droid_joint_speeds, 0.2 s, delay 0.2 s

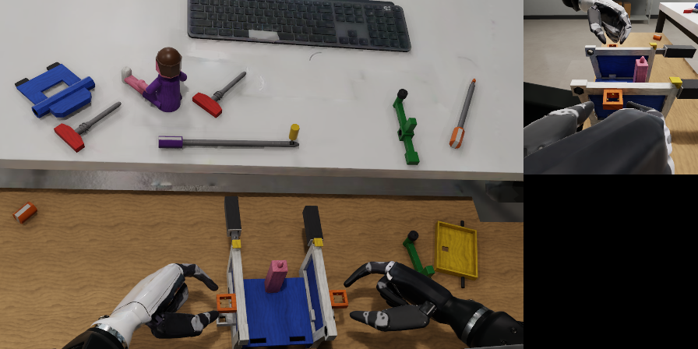R joints -1 -13 10 -5 -16 11 32, 329 -47 -21, -9 94 -32, 100 9 -1, 37, tips -22 86 168, -23 142 175, -27 102 120, -46 104 116, -64 103 111. L joints -17 50 -64 -9 -15 4 23, 316 145 -20, 8 -88 -47, 100 10 -1, 30, tips -6 90 165, -5 141 175, 7 99 121, 26 105 118, 44 109 116. Camera 8 192 713, 57 -13 -81, -2 -99 14

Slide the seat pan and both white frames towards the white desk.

[0.00, 0.13, -0.05, 0.03, -0.12, -0.03, 0.05, 0.63, 0.000, 0.000, 0.000, 0.000, 0.000, 0.000, 0.000, 0.000, 0.000, 0.000, 0.000, 0.000, 0.000, 0.000, 0.000, 0.00, -0.08, -0.02, 0.02, 0.03, 0.05, 0.02, 0.61, 0.000, 0.000, 0.000, 0.000, 0.000, 0.000, 0.000, 0.000, 0.000, 0.000, 0.000, 0.000, 0.000, 0.000, 0.000]
